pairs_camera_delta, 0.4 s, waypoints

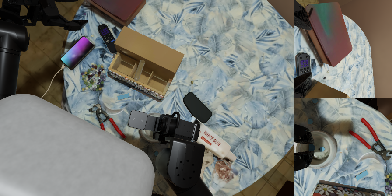R 34 111 815, -20 13 97, 23 -96 17, 15. L -234 -329 850, 73 -26 63, 45 88 -15, 92. Camera 917, 0 -18 -98

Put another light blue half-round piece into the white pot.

R: position x=-6 y=-1 z=+22 rotation rx=-0.1 ry=+0.0 rz=-0.6 grip=-15
